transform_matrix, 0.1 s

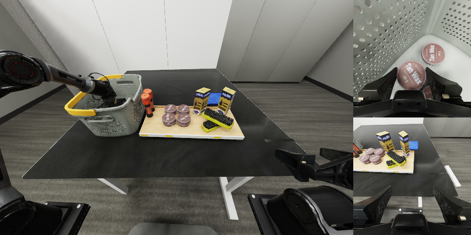R 90 -338 202, 78 -2 -63, -2 -100 1, 106. L 489 351 43, 45 40 -80, 65 -76 -1, 72. Camera -22 -24 439, 73 -2 -68, -4 -100 -1
right matrix: 0.629 -0.023 0.777 0.090 -0.007 -1.000 -0.024 -0.338 0.777 0.009 -0.629 0.202; gripper: 0.106
left matrix: 0.612 0.653 0.445 0.489 0.518 -0.757 0.399 0.351 0.598 -0.014 -0.802 0.043; gripper: 0.072

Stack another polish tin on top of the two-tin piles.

right matrix: 0.629 -0.023 0.777 0.090 -0.007 -1.000 -0.024 -0.338 0.777 0.010 -0.629 0.202
left matrix: 0.612 0.655 0.443 0.488 0.520 -0.755 0.399 0.350 0.596 -0.014 -0.803 0.091; gripper: 0.031
